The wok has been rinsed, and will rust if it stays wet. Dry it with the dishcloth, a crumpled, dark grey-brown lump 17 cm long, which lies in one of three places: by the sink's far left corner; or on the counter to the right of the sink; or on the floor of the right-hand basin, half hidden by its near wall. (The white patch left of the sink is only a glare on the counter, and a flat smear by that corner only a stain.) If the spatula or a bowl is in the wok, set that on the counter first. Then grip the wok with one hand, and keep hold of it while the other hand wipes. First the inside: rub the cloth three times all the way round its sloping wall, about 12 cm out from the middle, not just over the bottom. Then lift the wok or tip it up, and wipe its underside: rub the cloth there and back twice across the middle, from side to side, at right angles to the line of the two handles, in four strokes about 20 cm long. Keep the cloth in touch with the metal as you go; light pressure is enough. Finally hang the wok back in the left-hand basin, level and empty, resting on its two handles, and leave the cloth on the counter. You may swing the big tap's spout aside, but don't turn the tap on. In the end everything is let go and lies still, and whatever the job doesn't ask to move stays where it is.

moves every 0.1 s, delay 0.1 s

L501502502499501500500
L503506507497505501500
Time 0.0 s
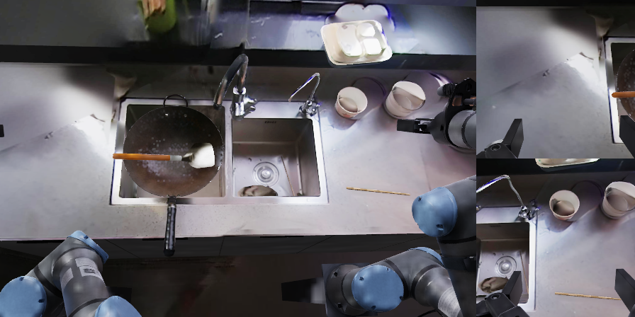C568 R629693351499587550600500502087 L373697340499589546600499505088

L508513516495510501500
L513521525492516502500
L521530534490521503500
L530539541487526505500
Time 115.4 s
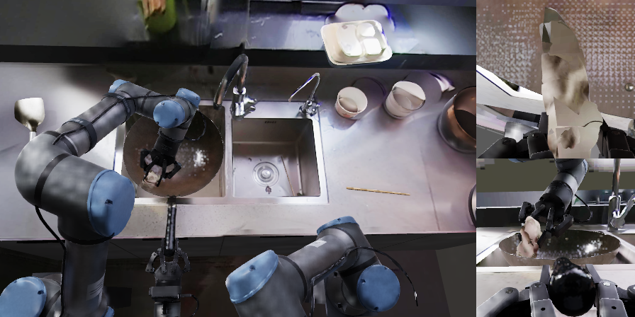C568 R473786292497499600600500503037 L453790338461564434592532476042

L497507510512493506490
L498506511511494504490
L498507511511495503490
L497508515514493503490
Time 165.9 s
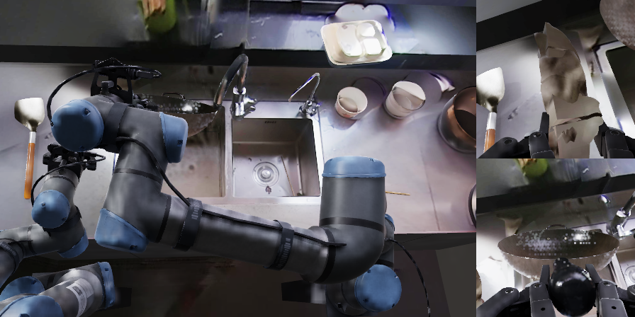C568 R459689355508579561599500487037 L401758356486563576597525497040

R501508487504499499490 L493511505
R502508487504499499490 L493511506500499497490
R502508486503499500490 L493512506500499497490
R502508486503499500490 L492511506500499496490
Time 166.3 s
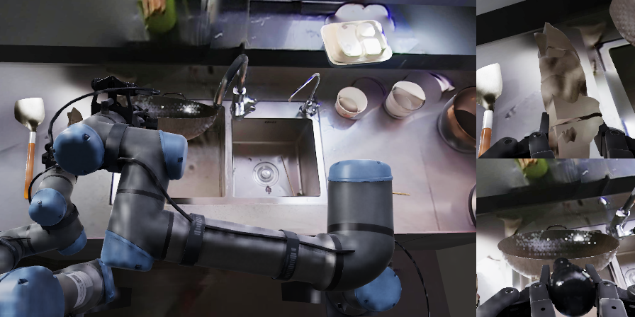C568 R459693350508576565599500488037 L399761358488563576598522498040

R501508486503499500490 L492512506
R501508487504499500490 L492510506500499497490
R503508487504499500490 L493511505
R504508488504498500490 L493510505500499497490
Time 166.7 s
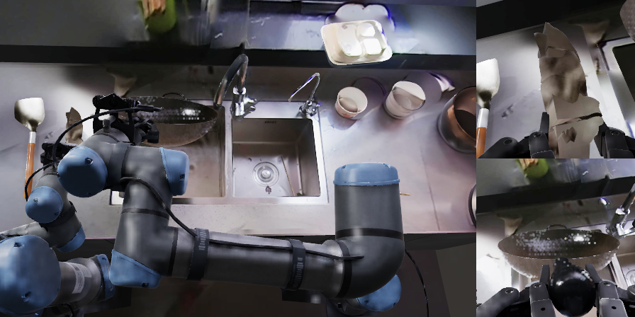C568 R459696346507573568599500490037 L397765360489564576598518499040

R505508487503498500490 L493511505500499497490
R505508488503498500490 L493510506500499497490
R505509487503498500490 L493511506500499497490
R505509488504498500490 L493510506
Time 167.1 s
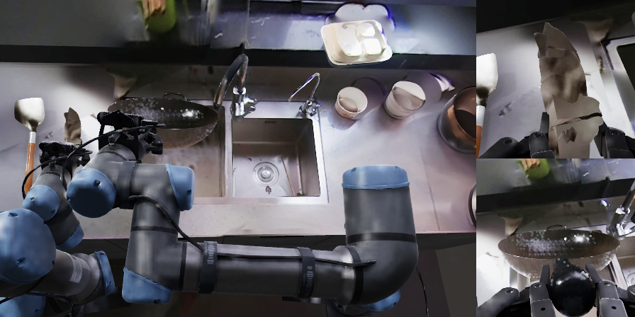C568 R461699341506571571600500492037 L395769362491564576599515499040

R505509487504498500490 L492510506500499497490
R504506490503498500490 L494508505
R505507490 L494508504501499497490
R506507490502498500490 L494508505
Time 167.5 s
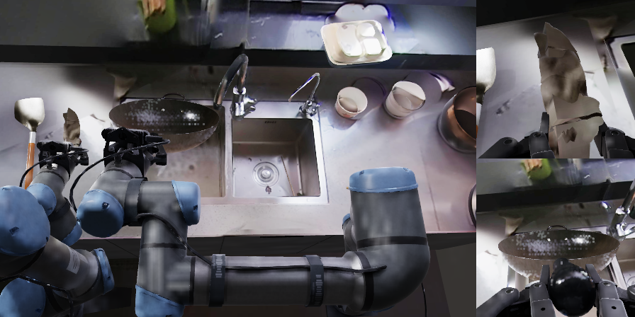C568 R463702338504568573600500494037 L393772363492564576599512500040

R507510488503498500490 L492510505500499497490
R507509489504498500490 L493510505
R506509489504498500490 L493509506500499497490
R507509489503498500490 L493510506
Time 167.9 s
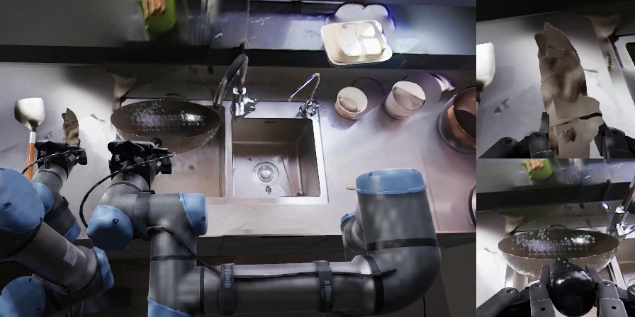C568 R465706334503565576600500497037 L391776365493565576600509501040

R507509488503498500490 L493510506501499497490
R506508490503498500490 L493509505
R505509490503498500490 L493509505500499497490
R505510490503498500490 L493509505
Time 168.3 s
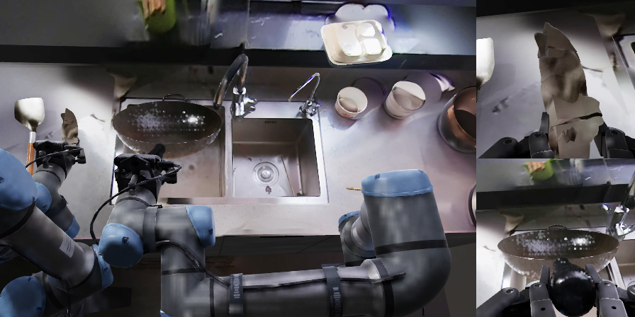C568 R467710330501562578600500499037 L389779367495564577600506501040

R506511489503499501490 L493510506500499497490
R506511489504499500490 L493510506500499497490
R506510489504499500490 L492511506500499497490
R505511489504498500490 L492510506500499497490
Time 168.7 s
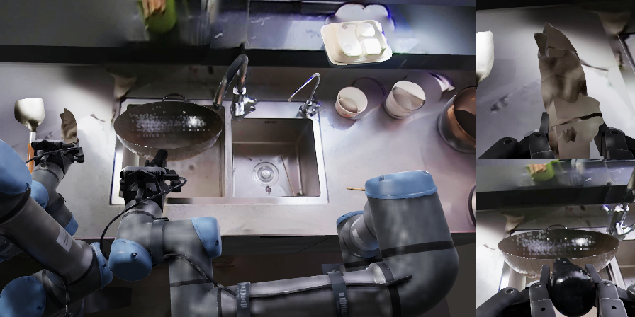C568 R469714326500559581600500501037 L386783368497565576600503502040

R506511490503498500490 L493510506
R504509492 L494508505501499498490
R503509492502499500490 L496510505
R502510491503500500490 L497511505
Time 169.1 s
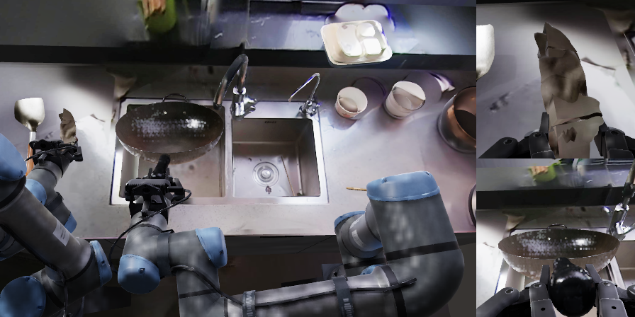C568 R471717323498556582600500502037 L385786370497564577600500503040

R502513489504499500490 L499513506
R502512490504500500490 L500513506
R501514490504499500490 L500513507
R501513490504500500490 L499513507
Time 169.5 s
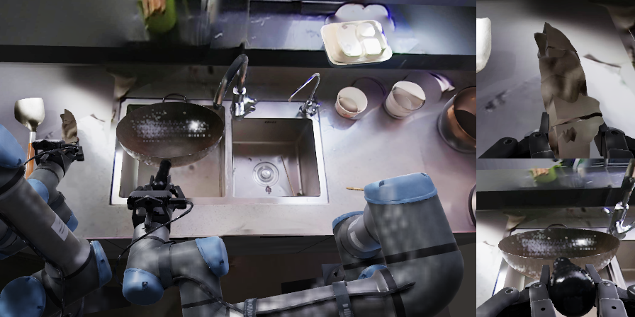C568 R471721319497553585600500503037 L384791372497564577600500503040

R501515489504500500490 L499513506
R501510493 L499508504
R501510494502500500490 L500505502
R501511494503499500490 L500502501
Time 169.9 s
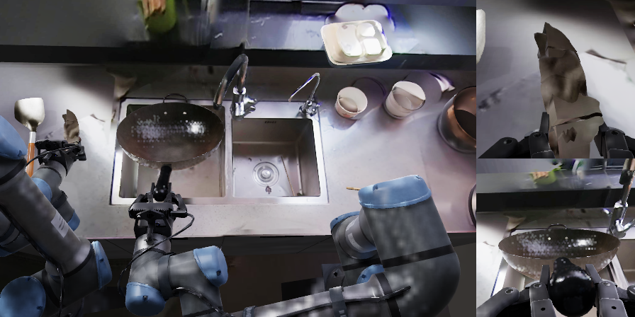C568 R472725316497550587600501503037 L384794374497564577600500503040

R501515491504500500490 L500503500
R500515490504500500490 L499504500
R500514490503500499490 L499504500
R500514491503500499490 L499504501
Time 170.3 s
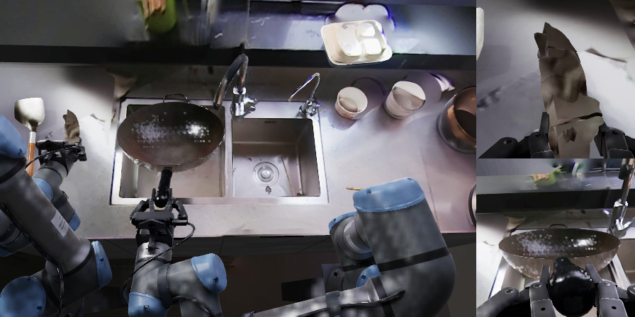C568 R472730313497546589600501503037 L384795374497564577600500503040

R501514491504500500490 L499503501
R501510494 L499502501
R501511494 L499501500500500500536
R500512494502500499490 L499500500500500500536
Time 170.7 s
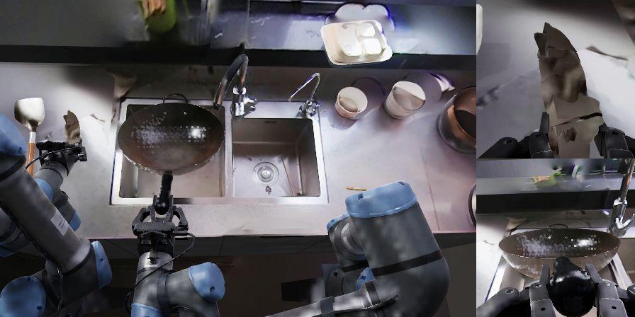C568 R472733311497543590600501503037 L384796374497564577600500503040

R500516492504500499490 L499500500500500500536
R501516492504500499490 L499500500500500500528
R501515492504500500490 L499500500500500500516
R501515492504500500490
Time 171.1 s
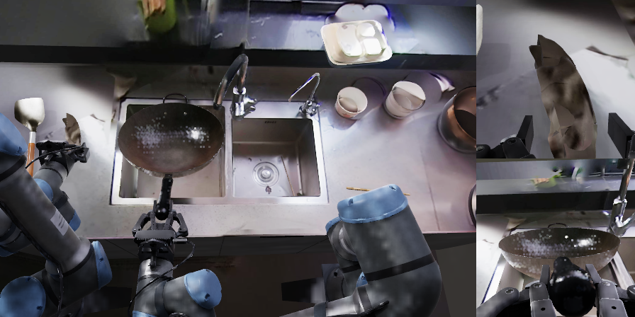C568 R472739308497539592600501503037 L384796374498564577600500503076

R501515492504500500490
R500511495
R500511495502500499490 L500497500
R500512494503500499490 L500495499
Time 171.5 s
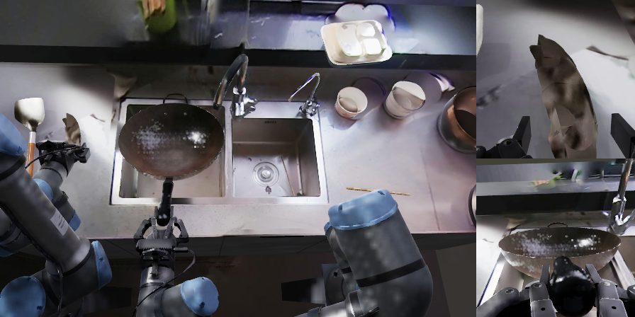C568 R472743306497536593600501503037 L384796374498564577600500503075

R501515492504500500490 L500493499
R501515492504499500490 L500494499
R501515493504499500490 L500494499
R500516493504500499490 L500494498
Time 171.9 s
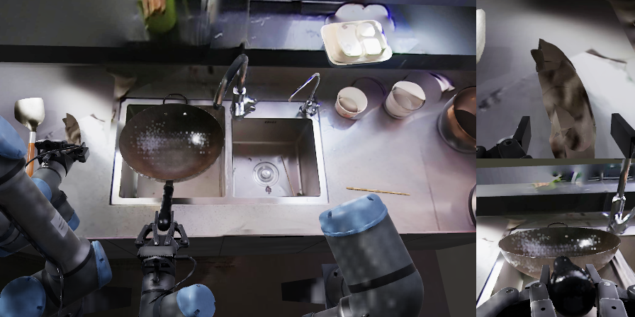C568 R472748303496532595600501504037 L384793373498564577600500503075

R500513494503500500490 L500494498
R500514494503500499490 L500491497500500500513
R501514494504500500490 L500489495500500500513
R501516493505500500490 L500486493500500500512
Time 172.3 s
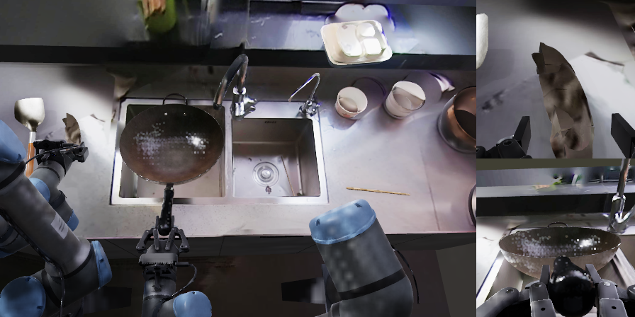C568 R472753301497528596600500503037 L384790372498564577600500503087

R501515493504500500490 L501486493
R500516493504500499490 L501485493
R500516493504500499490 L501486493
R500512495503500500490 L500489495
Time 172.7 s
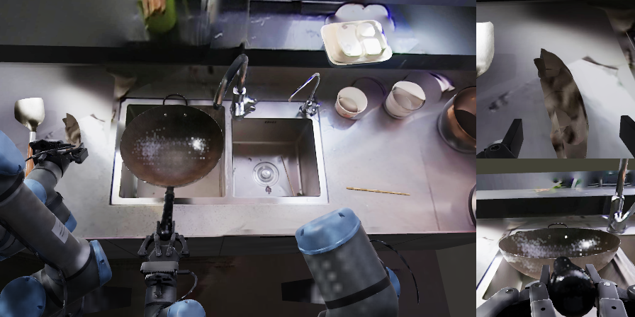C568 R472758298497523597600500503037 L384785370498564577600500503088

R501512496503500500490 L500489495
R500513496503500500490 L500488494
R501517495504500499490 L500486493
R501516495504500500490 L500486493
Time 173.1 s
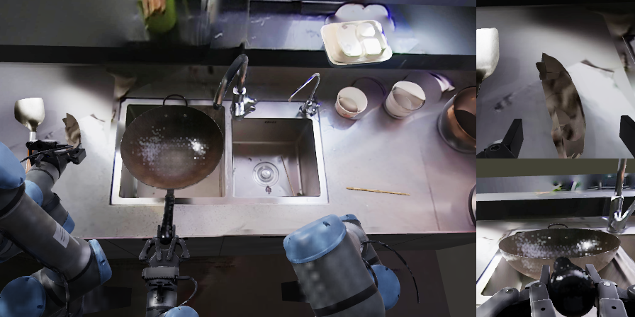C568 R472762297497519598600501503037 L384781368498564577600500503088

R501516494504500500490 L500486493
R500516494504500500490 L500485493
R500513496503500499490 L500489495
R500513497503500499490 L500489495
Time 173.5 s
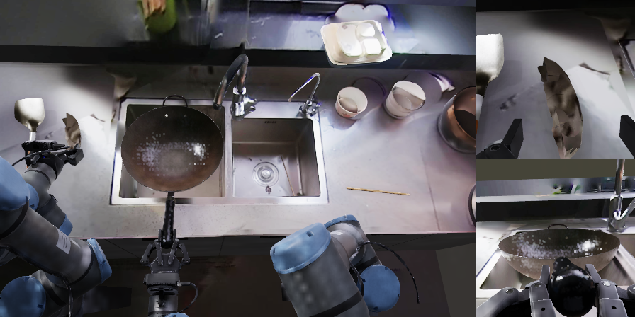C568 R472768295497515599600501503037 L384776365498564577600500503088

R501513497503500500490 L501489494
R501516497504500500490 L501486493
R501515497504500500490 L501487493
R500514498504500499490 L500488494
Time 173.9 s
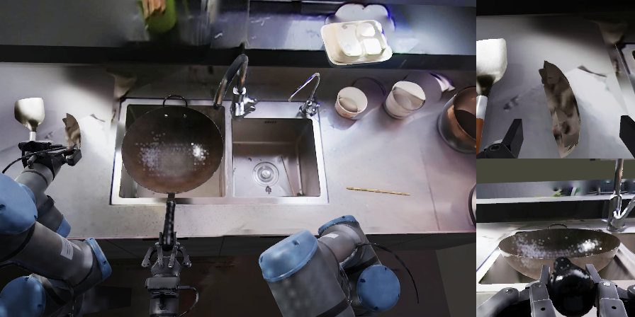C568 R472773294497511599600501503037 L385772363498564577600500503088

R500513498503500499490 L500489495
R500512498503500499490 L500490495
R501510498 L500492496
R501509499503500500490 L500496497
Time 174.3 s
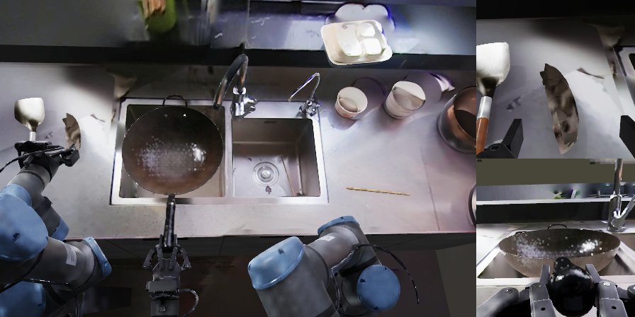C568 R472777293497507600600500503037 L385769361498564577600500503088

R501508499
R501508499
R501507500502500499490
R501507500
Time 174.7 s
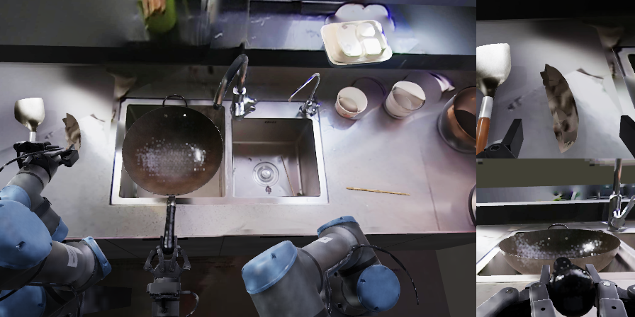C568 R472779293497506600600501503037 L385768361498564577600500503088

R501506500
R501506500501500500490
R501506500
R501505500
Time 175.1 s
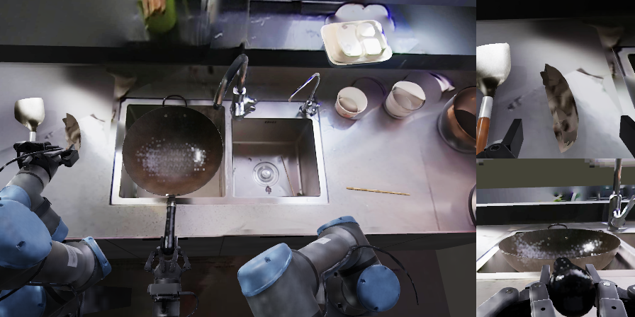C568 R472781292496504600600501503037 L385768361498564577600500503088

R501504500501500499490
R501504500
R501504500
R501503500502500500490
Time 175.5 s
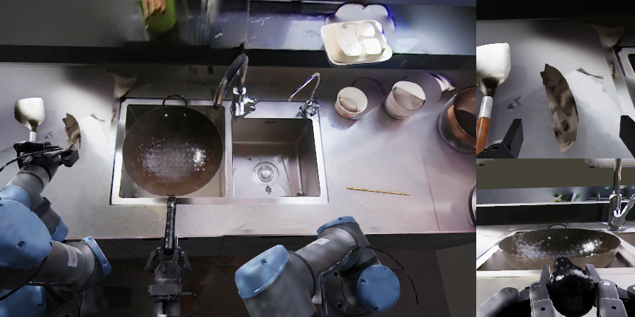C568 R472782292496503600600500504037 L385768361498564577600500503088

R501503500
R501503500
R501503500
R500504500
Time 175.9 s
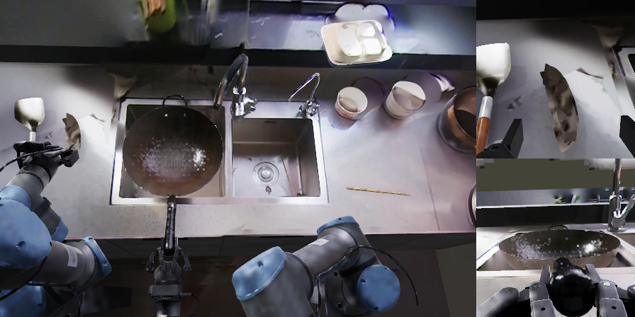C568 R472783292496502600600501504037 L385768361498564577600500503088

R501504500
R501503500
R501502500501500499490
R501503500
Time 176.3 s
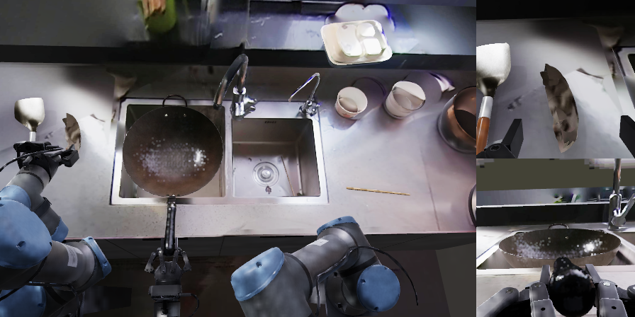C568 R472784292496502600600501504037 L385768361498564577600500503088

R501504500502500499490
R501503500
hold
hold
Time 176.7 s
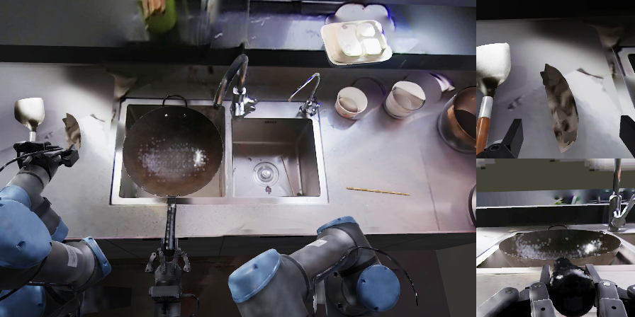C568 R472785292496500600600501504037 L385768361498564577600500503088

hold
hold
R501500500501500500538
R501500500501500500538
R501499500500500499538
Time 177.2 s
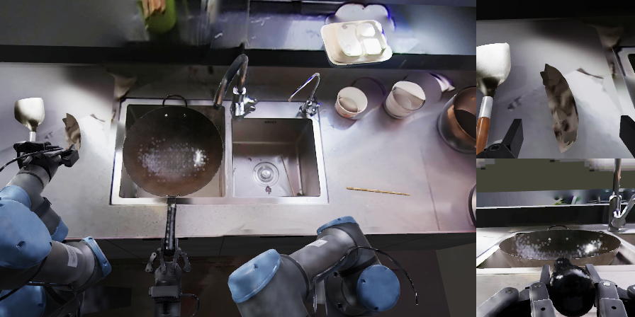C568 R472785292496500600600501504044 L385768361498564577600500503088

R501500500500500499531
R501483488500500499531
R501466475500500500518
R501448471500500500512
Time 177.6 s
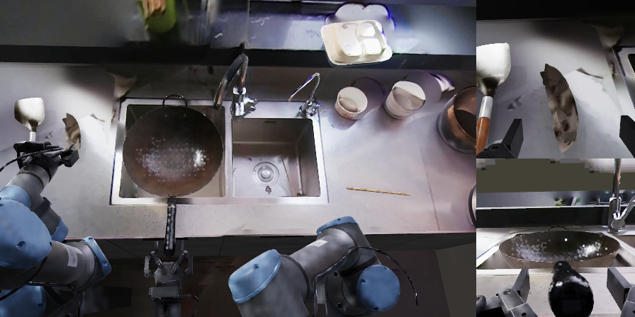C568 R473780288496500600600500504085 L385768361498564577600500503088

R501443477
R501440483
R501440482
R501461489
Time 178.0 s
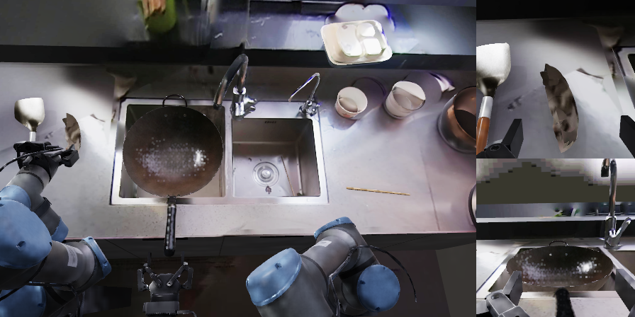C568 R473759281496500600600500504087 L385768361498564577600500503088

R501482494
hold
hold
hold
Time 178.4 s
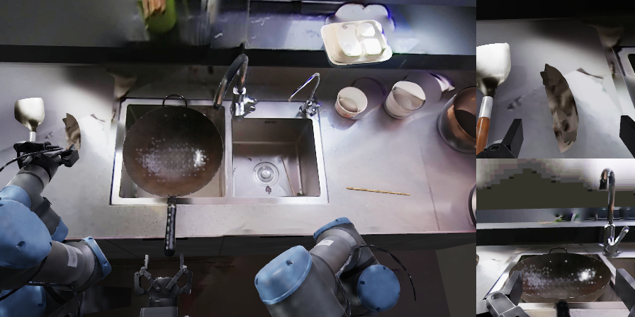C568 R473755280496500600600500504087 L385768361498564577600500503088

hold
hold
hold
hold
